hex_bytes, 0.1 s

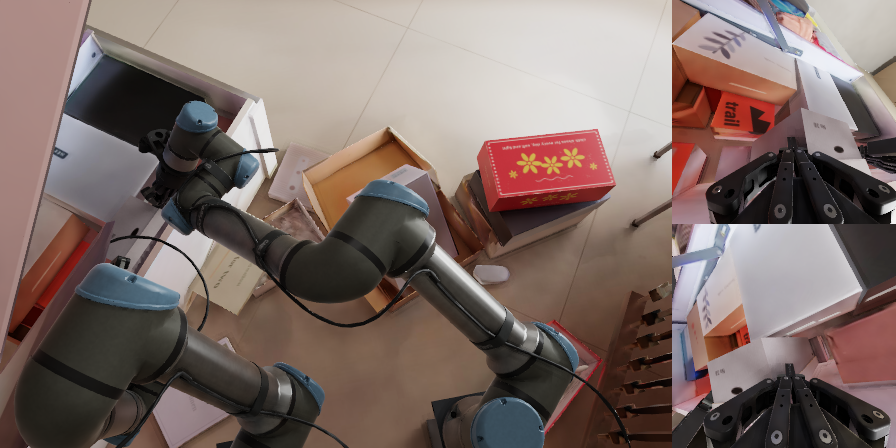R -429 1225 516, -49 83 -27, 61 55 57, 0. L -509 1199 350, -41 67 62, 44 -45 78, 0. Camera 1579, 0 93 36, 100 0 0

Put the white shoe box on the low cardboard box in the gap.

7FB7FB8057F57FF7F6FF47FF7F08007FE7FA81AFFF
